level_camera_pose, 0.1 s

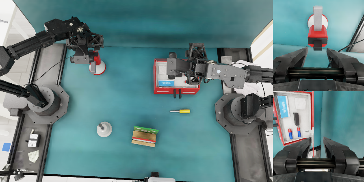R 207 711 389, -9 80 59, 0 -59 81, 27. L -217 792 490, -2 99 12, -100 -1 -6, 40. Camera 988, 0 94 34, 100 0 0
R552678347491580559500441581027 L446698373498599512400499494040

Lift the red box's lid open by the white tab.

R550671362492590544501456590027
